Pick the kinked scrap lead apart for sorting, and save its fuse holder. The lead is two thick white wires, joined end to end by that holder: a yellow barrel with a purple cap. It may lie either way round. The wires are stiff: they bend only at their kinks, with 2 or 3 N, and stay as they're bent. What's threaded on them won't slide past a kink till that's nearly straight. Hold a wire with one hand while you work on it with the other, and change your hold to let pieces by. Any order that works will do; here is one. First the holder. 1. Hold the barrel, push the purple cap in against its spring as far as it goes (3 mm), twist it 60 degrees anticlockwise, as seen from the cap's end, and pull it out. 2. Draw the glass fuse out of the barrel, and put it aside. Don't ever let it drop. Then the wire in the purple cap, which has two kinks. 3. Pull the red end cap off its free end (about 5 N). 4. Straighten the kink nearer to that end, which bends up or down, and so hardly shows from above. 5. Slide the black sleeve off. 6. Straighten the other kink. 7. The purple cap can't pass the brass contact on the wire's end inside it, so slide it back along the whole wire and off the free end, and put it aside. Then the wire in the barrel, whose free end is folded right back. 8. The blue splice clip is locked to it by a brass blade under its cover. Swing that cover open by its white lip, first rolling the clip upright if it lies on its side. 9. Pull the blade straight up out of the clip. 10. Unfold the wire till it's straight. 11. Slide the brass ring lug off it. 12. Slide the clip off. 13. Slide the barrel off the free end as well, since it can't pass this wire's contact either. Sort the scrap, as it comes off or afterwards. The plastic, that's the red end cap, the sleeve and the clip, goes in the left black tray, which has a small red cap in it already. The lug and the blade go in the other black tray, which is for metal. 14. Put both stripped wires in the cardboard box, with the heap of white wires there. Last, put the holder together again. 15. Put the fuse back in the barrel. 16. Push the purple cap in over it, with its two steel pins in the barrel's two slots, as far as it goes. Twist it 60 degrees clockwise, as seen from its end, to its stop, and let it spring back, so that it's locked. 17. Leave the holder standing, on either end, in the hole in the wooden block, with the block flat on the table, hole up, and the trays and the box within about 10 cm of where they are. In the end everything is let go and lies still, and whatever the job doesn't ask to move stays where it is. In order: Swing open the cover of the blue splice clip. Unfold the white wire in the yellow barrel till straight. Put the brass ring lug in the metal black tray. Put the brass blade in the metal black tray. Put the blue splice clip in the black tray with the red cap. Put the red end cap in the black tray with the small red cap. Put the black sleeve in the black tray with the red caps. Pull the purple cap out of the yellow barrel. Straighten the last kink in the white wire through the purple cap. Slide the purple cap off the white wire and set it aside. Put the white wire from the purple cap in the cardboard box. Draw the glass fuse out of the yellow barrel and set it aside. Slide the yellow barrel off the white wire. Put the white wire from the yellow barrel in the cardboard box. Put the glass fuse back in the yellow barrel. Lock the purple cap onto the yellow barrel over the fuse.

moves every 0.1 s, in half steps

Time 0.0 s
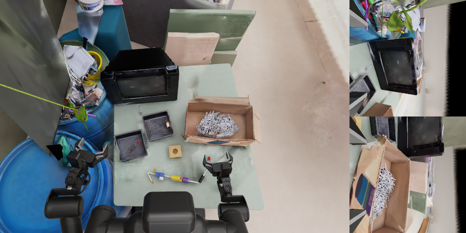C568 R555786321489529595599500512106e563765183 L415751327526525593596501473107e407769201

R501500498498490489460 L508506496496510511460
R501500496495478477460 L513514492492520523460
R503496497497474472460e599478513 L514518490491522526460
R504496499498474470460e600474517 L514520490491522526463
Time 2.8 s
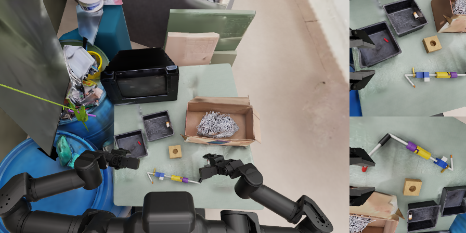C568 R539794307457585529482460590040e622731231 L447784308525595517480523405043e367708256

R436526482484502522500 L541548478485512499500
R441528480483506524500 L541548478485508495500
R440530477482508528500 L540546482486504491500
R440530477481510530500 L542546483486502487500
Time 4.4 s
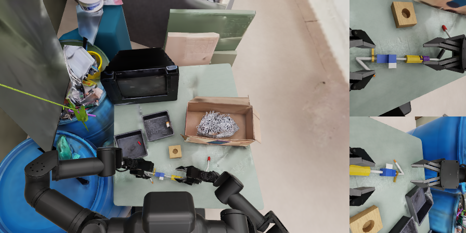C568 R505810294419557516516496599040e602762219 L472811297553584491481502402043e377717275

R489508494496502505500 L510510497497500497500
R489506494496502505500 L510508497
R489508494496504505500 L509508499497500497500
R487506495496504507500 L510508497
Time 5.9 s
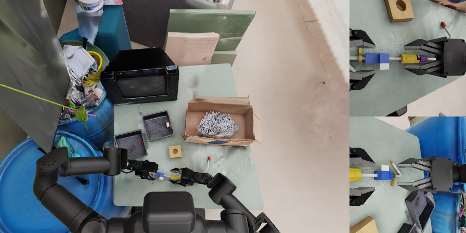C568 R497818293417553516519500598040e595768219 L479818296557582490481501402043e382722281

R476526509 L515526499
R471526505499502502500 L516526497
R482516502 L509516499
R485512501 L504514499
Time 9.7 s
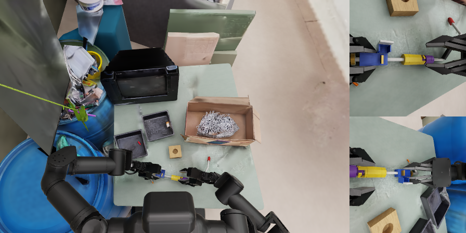C568 R512819292426566514519500598040e603761219 L482826296556582490481501402024e387727284

R536510476498500489500
R520506486498500493500
R511512493
R508518496
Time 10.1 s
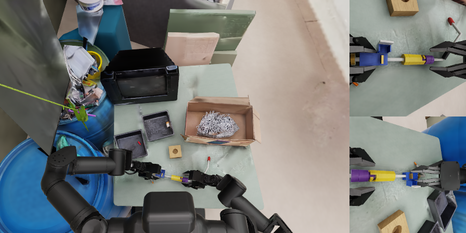C568 R516821289429569514519500598040e606758217 L482826296556582490481501402024e387727284

R508522496
R503518497499500497500
R503516497
R503512499
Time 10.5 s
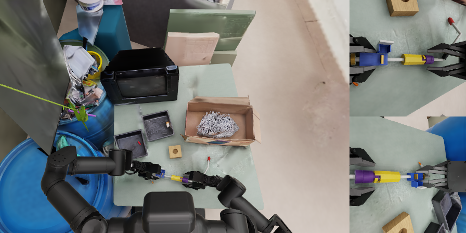C568 R517824288430570514519500598040e606758217 L482826296556582490481501402024e387727284

R503512499
R501514498
R501512498
R501506498
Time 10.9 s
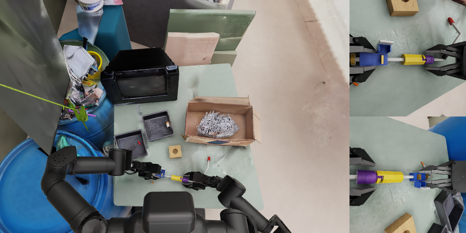C568 R517826288430570514519500598040e605758217 L482826296556582490481501402024e387727284

hold
hold
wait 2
R499498502501502498460 L500500500500500500514
R497498503501502498460 L500500500500500500508
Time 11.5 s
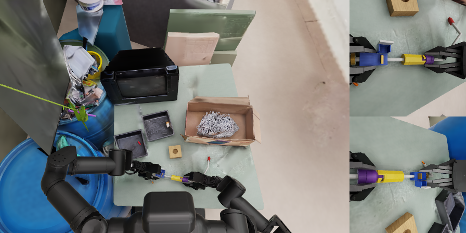C568 R517827288430570514520500598026e605758217 L482826296556582490481501402028e387726284

R496496501500500500472 L494480498500496506507
R497498501500500500475 L489460496502492513500
R499498502500500500475 L499462496506486519500
R500498500500500500475 L506476494506482525500
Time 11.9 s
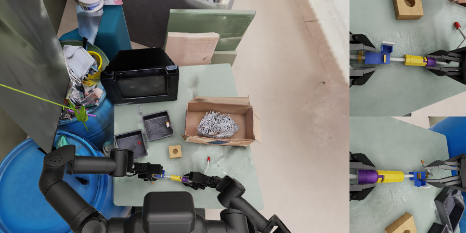C568 R517827288430570514520500598026e605759217 L479822295546589495490500400032e387724285

L512486485505482529500
L513488487507482530500
R510498501 L514492484505484529500
R521498501501498498490 L516492484504484527500
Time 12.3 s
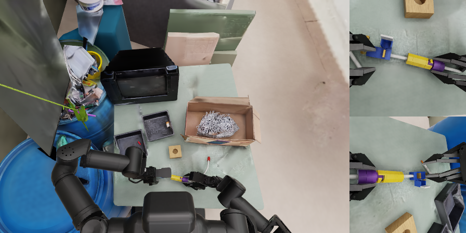C568 R518826288430570514520500598026e606758217 L480821291524597503504502400032e398726294

R527500501 L515494488505482527500
R527502501500498500490 L515496488505480529500
R519502500 L511498493502488518500
R518502502 L510500497504492514500
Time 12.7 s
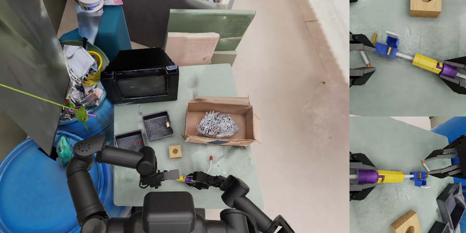C568 R521826288430570513518500598026e608756217 L481820289507599508515507401032e411730299

R516500501 L504498495504488518500
R518502502500498500490 L507500492502488518500
R513502500 L502500501501494511500
R513504500 L501500498501494511500
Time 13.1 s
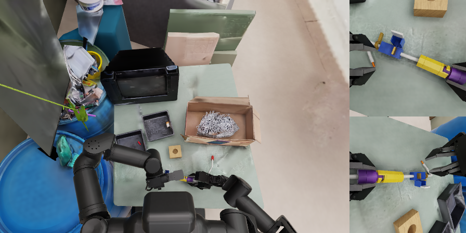C568 R524826288430570512517500598026e609754217 L482820287496600509521510403032e419730302

R513502500 L501498496504490514500
R516502501499498497490 L504500495503490516500
R516502501 L503500497503490516500
R511502504 L502500501506478508500
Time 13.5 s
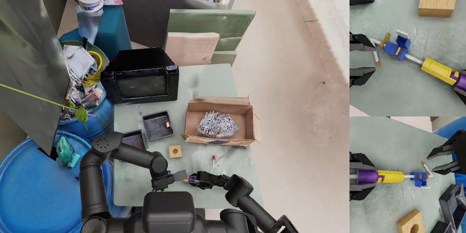C568 R526826288430571511516500599026e610753217 L483819286486598510529514405032e424730303

R506502502 L502500501506464500500
L496502499508442494500
L497502497511424491500
L498500495510418491500e455506484
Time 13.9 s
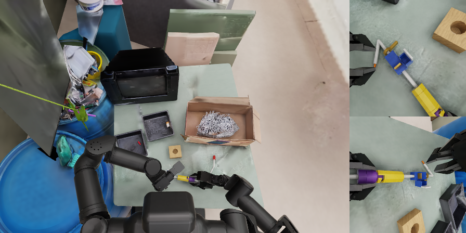C568 R526826288430571511516500599026e610753217 L483820287485598511569518430032e417733300

L501498492510418491500e468504487
L496498499513420494500
L494502492511420491500
L499502489510418489500e488534481
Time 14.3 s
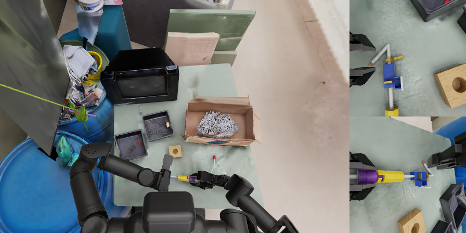C568 R527826288430571511516500599026e610753217 L482819287485598511597517484032e412738296

L501500490508418490500e506528489
L500500494511422493500
L501502490511420491500
L503502486507438492500
